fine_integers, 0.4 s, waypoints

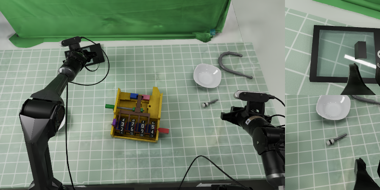R 262 -325 202, 63 -8 -77, -8 -100 3, 25. L 581 282 69, 65 21 -74, 33 -94 3, 29. Camera -1 -1 860, 44 0 -90, 0 -100 0
26157,-32503,20232,29016,-1032,10388,2511,58099,28209,6938,-27960,-4865,-10989,2948

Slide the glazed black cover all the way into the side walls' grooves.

26157,-32503,20232,29031,-1051,10361,2509,59565,27768,7113,-27543,-4273,-11554,3052
